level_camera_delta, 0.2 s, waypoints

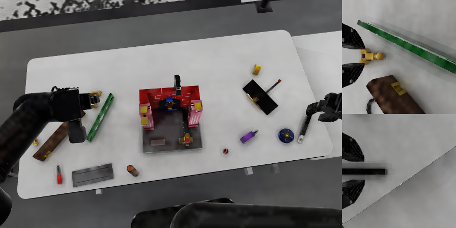R 543 848 322, 5 99 14, 90 2 -44, 32. L -313 861 392, -3 88 48, -100 0 -7, 24. Camera 925, 0 93 36, 100 0 0

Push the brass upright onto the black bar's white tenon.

R501508499496501500501
